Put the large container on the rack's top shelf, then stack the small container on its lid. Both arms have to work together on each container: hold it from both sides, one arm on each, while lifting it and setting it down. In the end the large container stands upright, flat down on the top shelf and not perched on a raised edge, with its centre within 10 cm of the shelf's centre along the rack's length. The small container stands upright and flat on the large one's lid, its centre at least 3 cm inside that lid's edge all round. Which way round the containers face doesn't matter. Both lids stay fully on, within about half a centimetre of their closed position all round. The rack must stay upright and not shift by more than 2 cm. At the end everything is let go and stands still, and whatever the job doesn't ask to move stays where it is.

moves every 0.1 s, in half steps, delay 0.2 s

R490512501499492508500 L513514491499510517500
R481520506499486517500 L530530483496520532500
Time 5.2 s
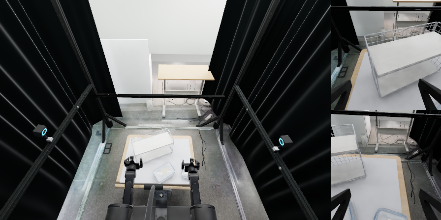C545 R558786382498538592600497503100e571795265 L443782385500534594600500500099e431796268

R480544507490482522500 L545550470493534551500
R478558508486476527500 L553566460492542565500
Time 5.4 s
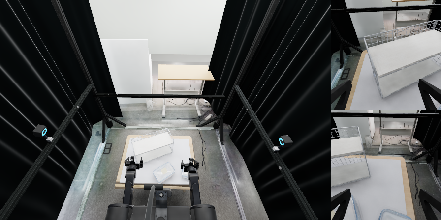C545 R555786382492537592600503508100e572795265 L445783385501534594600507496099e430795268

R481560511485476526500 L559574455490546566494
R482562513482476526500 L562574455492546565494
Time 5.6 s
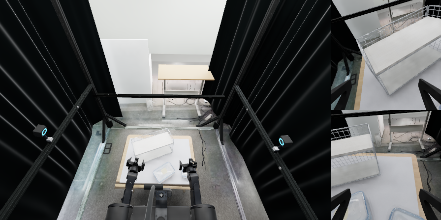C545 R550790382479539590598514517100e573795265 L449787382505535593594529484099e423793267

R479556518482476526500 L560574457496548566493
R480556520480478522500 L563576457496550564500
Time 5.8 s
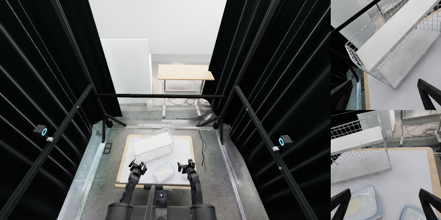C545 R545797381465541584593526527100e575794266 L455792378510539592580551469095e416790266

R476558518476476521500 L560576457496550564495
R472558516474476519500 L560572457499552564500
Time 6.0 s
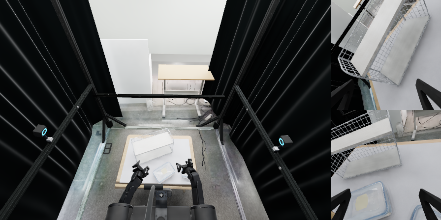C545 R542802382453542578587537533100e577794269 L460799374515542589558569458091e410788267

R470558517473476518500 L560562462505554561500
R469560516472476516500 L558562464507554560500
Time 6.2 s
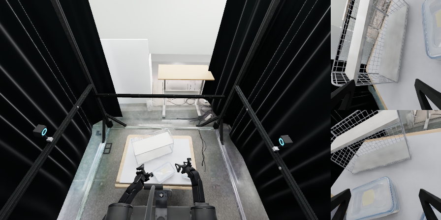C545 R538807383442543569580547537100e579793273 L466807369520547586531580449088e405785270

R472560516469476513500 L557568459505554559495
R473558515468476512500 L557568459505554559495
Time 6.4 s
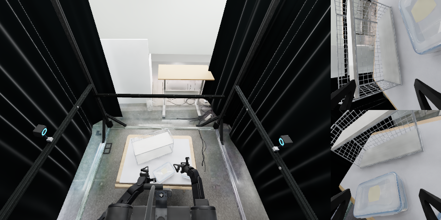C545 R534812383432545559572556540100e580793279 L472812366525549583501586449087e401783276

R480548517474482506500 L547556465505544549496
R486540514480486504500 L539546472504536536500
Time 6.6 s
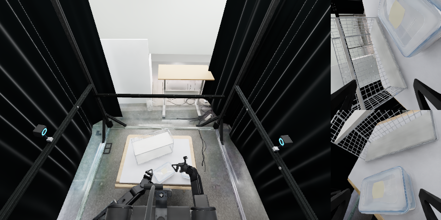C545 R529818384425546547565565541100e580792285 L478817362529553580473585454083e400781283

R491522508488494505500 L518528484503522519500
R499510508 L502520490497506505500
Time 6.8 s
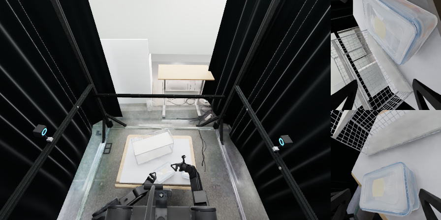C545 R527822385421548537561569539100e580791291 L483822360532555577453580462081e400780288

R500498506 L492512497
R500496506 L496510495
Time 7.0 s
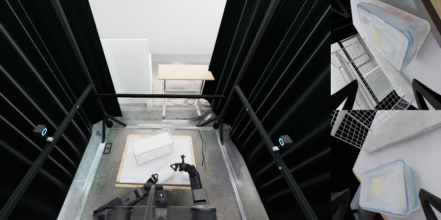C545 R527824385420549534559571538100e580790293 L485823358534556575447578466081e401780291

R498496507 L497508497
R500496506 L499510496
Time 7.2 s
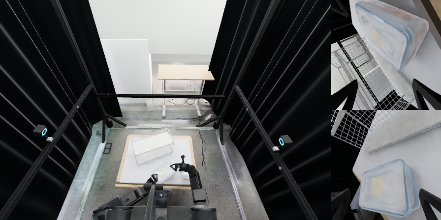C545 R527824385420549534559571538100e580790293 L485824358534556575447578466081e401779291

R500496506 L497508497
R498496504 L499504498
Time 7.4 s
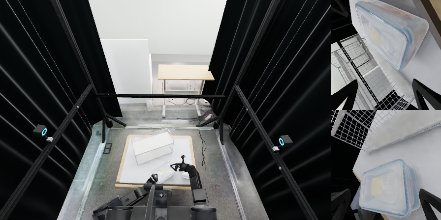C545 R527824385420549534559571538100e580790293 L485824358534556575447578466081e401779291

hold
hold
